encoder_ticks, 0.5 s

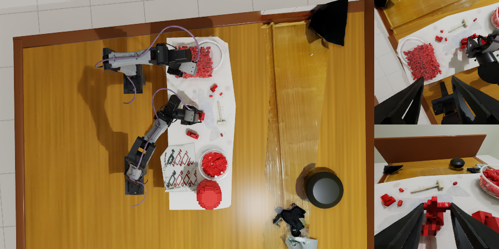R joints 59 119 66 2 58 46, 348 37 80, 90 -14 -41, -15 -99 0, 46. L joints 2 76 85 -78 8 18, 277 262 262, 35 -13 -93, -30 -95 2, 50. Camera 351 1 1996, -4 0 -100, 100 -1 -4
2725,3399,2794,2076,2707,2571,46,2074,2917,3017,1159,2143,2254,50

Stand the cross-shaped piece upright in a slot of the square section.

2718,3406,2804,2081,2705,2567,1,2074,2917,3017,1159,2143,2254,50
